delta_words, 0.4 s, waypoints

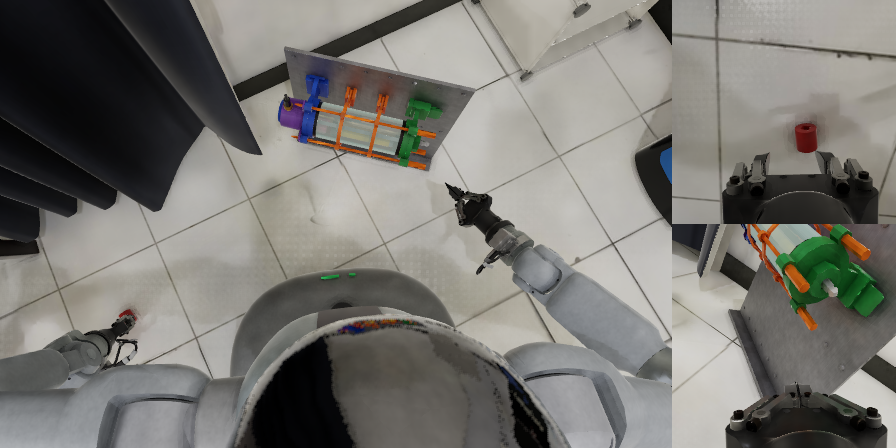R 272 1030 290, -47 48 74, 57 -48 67, 0. L -549 1156 -45, -13 96 25, -83 3 -56, 52. Camera 1268, 0 98 18, 100 0 0

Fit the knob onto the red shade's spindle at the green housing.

R left 1 tipaway 0 L left 20 down 14 near 12 tipnear 2 ccw 4 tipleft 1 open 1
